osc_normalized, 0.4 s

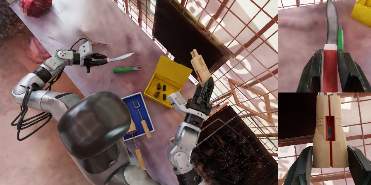R 351 -65 310, 88 48 5, 2 -15 99, 42. L 196 286 71, 78 -46 -42, -47 -88 10, 18. Camera 89 -77 867, 16 20 -97, 78 -63 0

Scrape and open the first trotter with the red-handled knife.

[-0.014, -0.288, -0.098, 0.222, 0.223, -0.149, 1.00, 0.011, 0.073, -0.163, 0.183, 0.093, 0.014, 1.00]
